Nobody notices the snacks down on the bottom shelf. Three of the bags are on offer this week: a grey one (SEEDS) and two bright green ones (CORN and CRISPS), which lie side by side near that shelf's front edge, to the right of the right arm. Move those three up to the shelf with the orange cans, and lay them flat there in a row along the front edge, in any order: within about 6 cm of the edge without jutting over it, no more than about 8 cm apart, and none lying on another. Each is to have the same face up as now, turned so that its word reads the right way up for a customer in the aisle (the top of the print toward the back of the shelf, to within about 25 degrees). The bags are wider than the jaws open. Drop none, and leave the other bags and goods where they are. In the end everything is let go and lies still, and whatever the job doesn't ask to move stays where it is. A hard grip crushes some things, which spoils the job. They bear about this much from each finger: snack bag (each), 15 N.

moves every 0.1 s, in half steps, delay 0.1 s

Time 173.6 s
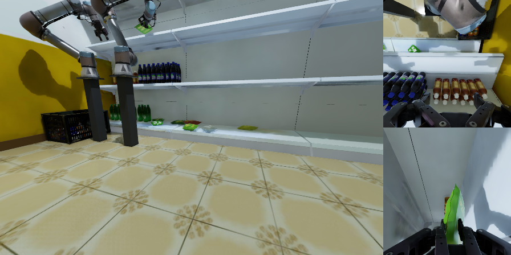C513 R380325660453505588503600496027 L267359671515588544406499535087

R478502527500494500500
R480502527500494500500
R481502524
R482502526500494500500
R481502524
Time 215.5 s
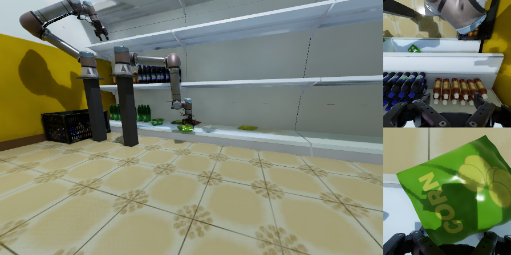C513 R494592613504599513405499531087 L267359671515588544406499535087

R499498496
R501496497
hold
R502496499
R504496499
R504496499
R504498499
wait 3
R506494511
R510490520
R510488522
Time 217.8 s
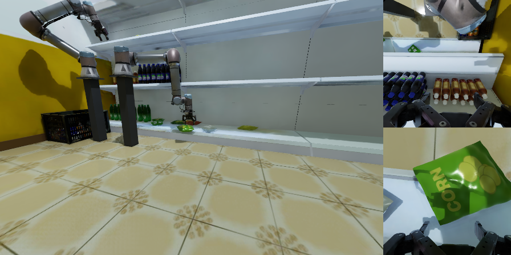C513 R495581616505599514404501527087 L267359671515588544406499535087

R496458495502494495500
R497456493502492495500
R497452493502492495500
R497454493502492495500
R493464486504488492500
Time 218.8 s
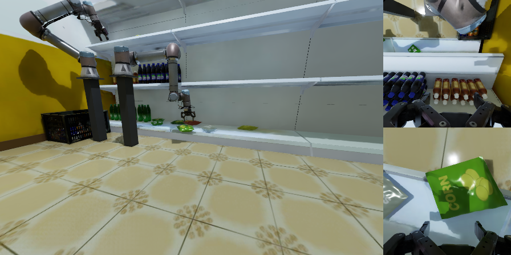C513 R494571611511598519402508516087 L267359671515588544406499535087

R478500457509474484500
R475500456509474484500
R475500456509474484500
R475500456509474484500
R477500455509474484500
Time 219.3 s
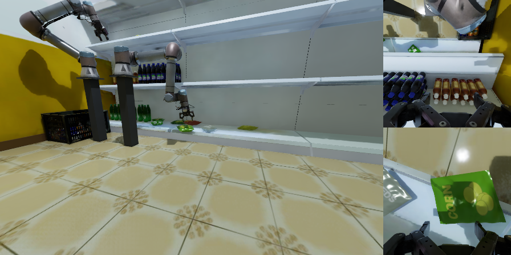C513 R491570605517595526401516503087 L267359671515588544406499535087

R478502457508474482500
R478502457508474482500
R476502458508474482500
R476500458509474484500
R476500458509474484500
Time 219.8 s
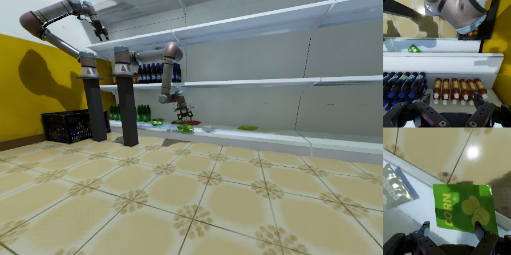C513 R488570598521592532404526490087 L267359671515588544406499535087

R475500456509474484500
R475500456509474484500
R475500456509476484500
R478500457509476484500
R478500457509476484500
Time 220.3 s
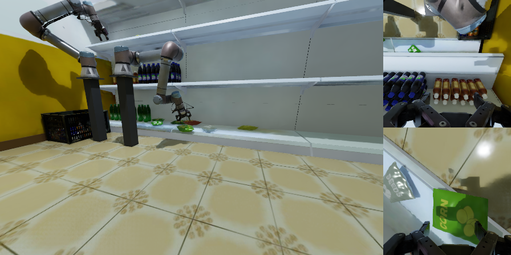C513 R485569591525588540409535479087 L267359671515588544406499535087

R478500457509474484500
R476500458509474484500
R476500458509474484500
R474500459509474484500
R474500459509474484500
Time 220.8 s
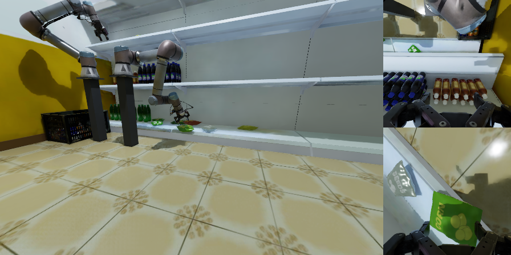C513 R483569584527584547416544469087 L267359671515588544406499535087

R474500459509474484500
R476500460509474484500
R480500469508480486500
R481502473507482489500
R482502475507484489500
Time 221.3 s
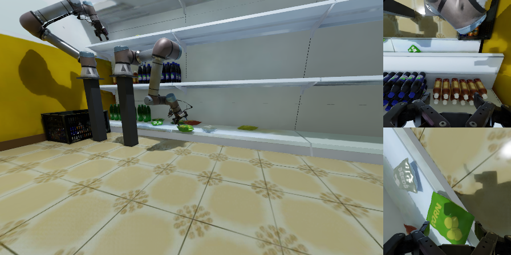C513 R480568578527580554424552460087 L267359671515588544406499535087

R482502475507484489500
R482500475507484489500
R485500476507484491500
R485500478505486492500
R489500481504488494500
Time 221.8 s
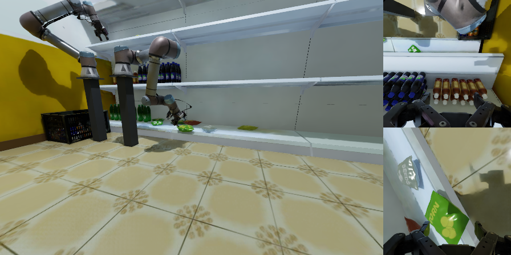C513 R477568574527577558431558456087 L267359671515588544406499535087

R490500480504488492500
R491500482504490494500
R492500484504490494500
R493500486504492494500
R493498488502492495500
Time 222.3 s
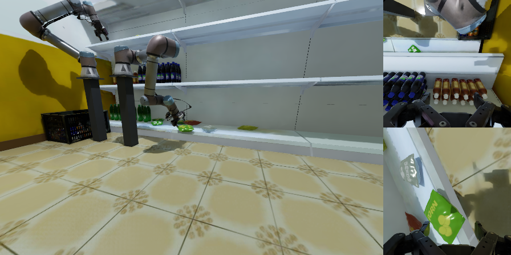C513 R476568571526574562436561453087 L267359671515588544406499535087

R493498488502492495500
R496500489502494495500
R496500489503494497500
R496500491503494497500
R496500491501494497500
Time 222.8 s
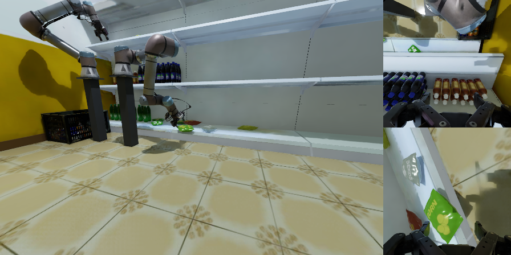C513 R475568569526573564439563452087 L267359671515588544406499535087

R495500493
R495500493501496497500
R495500493
R495500493501496497500
R497500493503496497500
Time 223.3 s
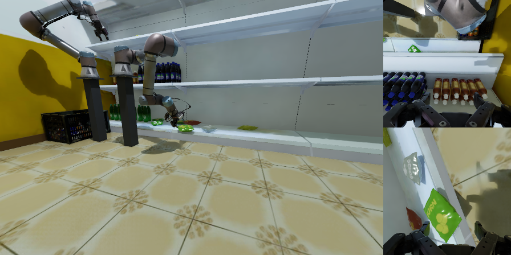C513 R475568568525572565441565451087 L267359671515588544406499535087

R497500493503494497500
R497500493503494497500
R497500493
R496500495
R497500497
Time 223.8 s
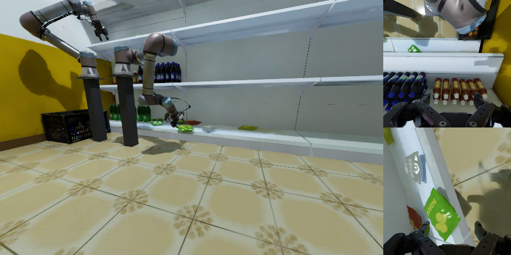C513 R474568567525571566444566450087 L267359671515588544406499535087

hold
hold
hold
hold
R501510504511498489477
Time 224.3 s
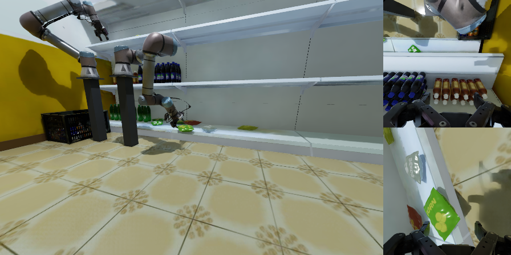C513 R474568567525571566444566450087 L267359671515588544406499535087

R504520509522494479477
R504522509522494479477
R502528512528494472490
R505532513533494468488
R504528511527494475500
